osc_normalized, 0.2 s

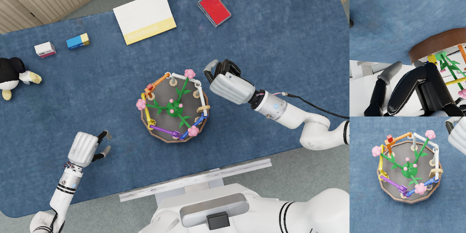R 413 -142 296, 76 -6 -64, 23 96 18, 21, tips -20 102 114, -37 122 138, -30 83 79, -44 83 63, -60 81 54. L 279 266 78, -11 -81 -57, 90 -33 29, 22, tips 17 98 119, 42 119 139, 32 81 77, 43 81 61, 56 86 48. Camera 225 42 1008, 10 -2 -99, -24 -97 0

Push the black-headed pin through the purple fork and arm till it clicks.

[0.000, 0.000, 0.000, 0.000, 0.000, 0.000, 0.44, 0.000, 0.000, 0.000, 0.000, 0.000, 0.000, 0.000, 0.000, 0.000, 0.000, 0.000, 0.000, 0.000, 0.000, 0.000, -0.049, 0.156, -0.065, 0.082, 0.099, 0.057, 0.43, 0.000, 0.000, 0.000, 0.000, 0.000, 0.000, 0.000, 0.000, 0.000, 0.000, 0.000, 0.000, 0.000, 0.000, 0.000]
